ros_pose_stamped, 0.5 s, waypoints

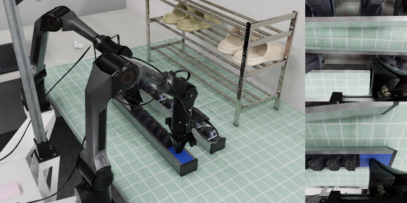R 294 -268 55, -3 -1 -100, 1 -100 1, 0. L 294 26 44, 17 -2 -99, 2 -100 2, 0. Camera -214 -938 777, 44 72 -54, 85 -52 0
right_pose: {position: {x: 0.2940, y: -0.2685, z: 0.0551}, orientation: {x: 1.000, y: 0.003, z: -0.016, w: 0.003}}
right_gripper: {position: 0.0000}
left_pose: {position: {x: 0.2937, y: 0.0262, z: 0.0437}, orientation: {x: 0.996, y: 0.010, z: 0.084, w: 0.011}}
left_gripper: {position: 0.0000}

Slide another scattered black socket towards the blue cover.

right_pose: {position: {x: 0.2740, y: -0.2709, z: 0.0330}, orientation: {x: 0.998, y: 0.007, z: -0.056, w: 0.007}}
left_pose: {position: {x: 0.2911, y: 0.0391, z: 0.0565}, orientation: {x: 0.995, y: 0.003, z: 0.093, w: 0.028}}
